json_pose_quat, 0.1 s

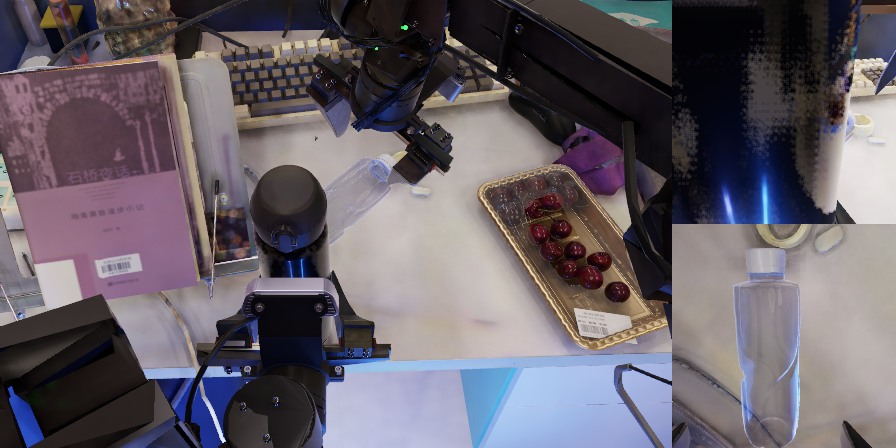R 441 -72 133, 26 8 -96, -75 -61 -25, 73. L 311 17 98, 99 -14 -1, -14 -99 -2, 65. Camera -31 30 612, 62 -9 -78, -15 -99 0
{"right": {"position": [0.441, -0.072, 0.133], "rotation": [0.094, -0.893, 0.430, -0.098], "gripper": 0.073}, "left": {"position": [0.311, 0.017, 0.098], "rotation": [0.042, 0.710, -0.058, 0.701], "gripper": 0.065}}

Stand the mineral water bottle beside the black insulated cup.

{"right": {"position": [0.444, -0.071, 0.124], "rotation": [0.100, -0.894, 0.427, -0.086], "gripper": 0.072}, "left": {"gripper": 0.025}}
